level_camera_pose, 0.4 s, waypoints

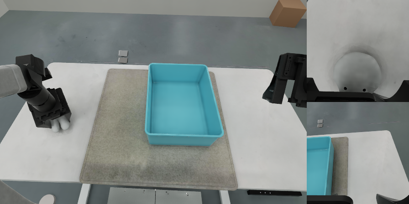R 316 320 261, 8 67 74, 99 1 -11, 73. L -314 521 304, -16 95 26, 86 0 51, 51. Camera 548, 1 79 61, 100 -2 0
R579580315508567574599501489073 L421630326484595526586500551051

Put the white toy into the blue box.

L421619326483594528586500551043
